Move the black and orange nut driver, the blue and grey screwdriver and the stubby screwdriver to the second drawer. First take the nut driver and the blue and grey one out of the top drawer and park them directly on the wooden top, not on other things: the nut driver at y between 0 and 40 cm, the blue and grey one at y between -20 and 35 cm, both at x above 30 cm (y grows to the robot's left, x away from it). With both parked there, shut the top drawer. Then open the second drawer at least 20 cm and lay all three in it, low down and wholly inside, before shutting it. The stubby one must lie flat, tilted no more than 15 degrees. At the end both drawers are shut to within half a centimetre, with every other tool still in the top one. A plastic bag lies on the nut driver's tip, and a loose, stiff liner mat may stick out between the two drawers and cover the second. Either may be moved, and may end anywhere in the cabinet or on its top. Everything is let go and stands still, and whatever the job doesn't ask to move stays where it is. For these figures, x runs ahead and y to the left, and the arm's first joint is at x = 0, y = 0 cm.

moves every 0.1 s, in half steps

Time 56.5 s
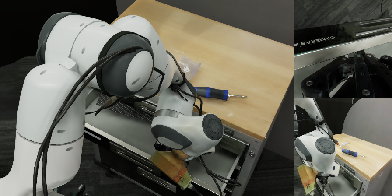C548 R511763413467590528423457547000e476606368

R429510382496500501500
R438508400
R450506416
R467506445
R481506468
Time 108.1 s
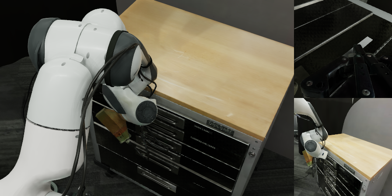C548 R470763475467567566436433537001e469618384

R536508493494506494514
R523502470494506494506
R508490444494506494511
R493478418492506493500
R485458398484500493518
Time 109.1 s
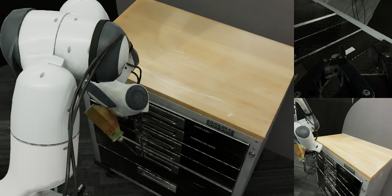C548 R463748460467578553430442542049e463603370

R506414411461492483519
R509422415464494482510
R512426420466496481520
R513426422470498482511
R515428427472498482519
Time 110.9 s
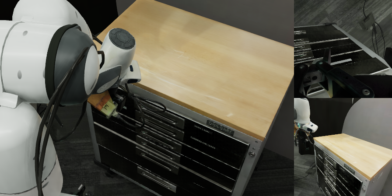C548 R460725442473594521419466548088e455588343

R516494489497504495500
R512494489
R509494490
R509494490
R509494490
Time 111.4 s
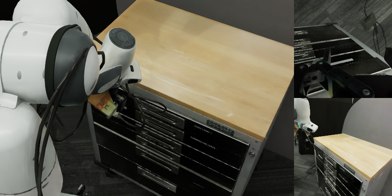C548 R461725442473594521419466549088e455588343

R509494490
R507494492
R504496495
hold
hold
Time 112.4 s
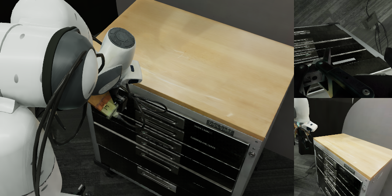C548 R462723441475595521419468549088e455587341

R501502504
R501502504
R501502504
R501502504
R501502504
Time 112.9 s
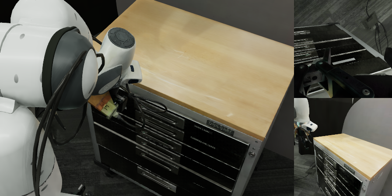C548 R462723441475595521419468549088e455587341

R501502504
R501502504
R503502503
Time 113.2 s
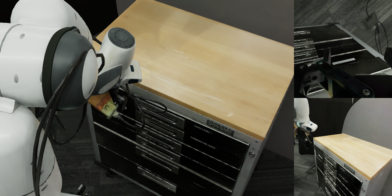C548 R462723441475595521419468549088e455587341

R503502503
R503502503
R503502503
done
